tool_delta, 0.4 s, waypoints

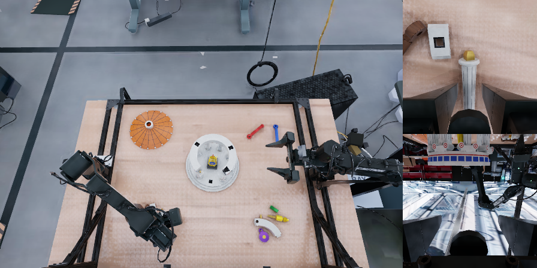R 224 831 276, -100 -1 4, -4 1 -100, 80. L -177 1018 74, 13 99 10, 96 -15 23, 32. Camera 1040, -2 91 41, 100 2 0

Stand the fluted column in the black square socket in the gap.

L500499506501500501501
